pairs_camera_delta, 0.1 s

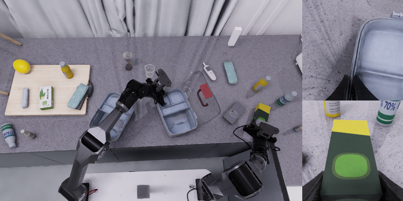R 513 113 1028, 35 -55 76, 91 39 -14, 55. L 57 -35 1018, 49 5 87, 49 81 -32, 5. Camera 1013, 4 -38 -92

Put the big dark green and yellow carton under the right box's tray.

R: position x=-17 y=-36 z=-71 rotation rx=-0.3 ry=+8.4 rz=+3.4 grip=-41 | L: position x=+1 y=+3 z=+4 rotation rx=-0.5 ry=-0.4 rz=+0.8 grip=-5
